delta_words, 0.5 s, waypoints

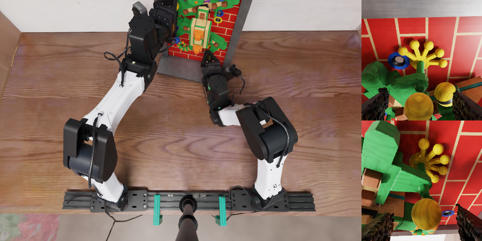R 96 725 511, -11 7 99, 8 100 -6, 57. L -26 514 546, 40 0 91, 3 -100 -2, 55. Camera 873, -1 94 34, 100 1 0

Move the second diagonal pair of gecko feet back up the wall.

R right 4 down 6 away 2 tipnear 1 tipright 1 close 1 L right 2 near 1 tipaway 0 close 1
